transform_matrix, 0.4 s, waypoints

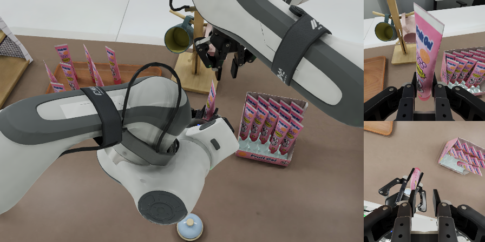R 465 -28 367, 0 1 -100, 29 -96 -1, 30. L 458 -3 238, 87 -16 -47, -21 -98 -4, 24. Camera 2 2 851, 57 7 -82, 12 -99 -1
right matrix: 0.958 0.285 0.001 0.465 0.285 -0.958 0.014 -0.028 0.005 -0.014 -1.000 0.367; gripper: 0.030
left matrix: 0.455 -0.209 0.866 0.458 -0.137 -0.977 -0.164 -0.003 0.880 -0.044 -0.473 0.238; gripper: 0.024

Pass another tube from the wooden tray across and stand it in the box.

right matrix: 0.972 0.236 0.000 0.460 0.236 -0.972 0.002 -0.024 0.001 -0.002 -1.000 0.373
left matrix: 0.472 -0.244 0.847 0.465 -0.137 -0.970 -0.203 -0.025 0.871 -0.020 -0.491 0.243; gripper: 0.000
